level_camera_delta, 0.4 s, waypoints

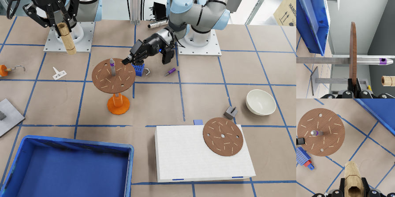R -217 385 440, 0 100 -1, -80 -1 -59, 29. L -53 578 492, -75 3 -66, -2 -100 -2, 6. Camera 813, 5 86 50, 100 -6 0

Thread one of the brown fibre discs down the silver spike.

R500500500500500500472 L500538500500500500494
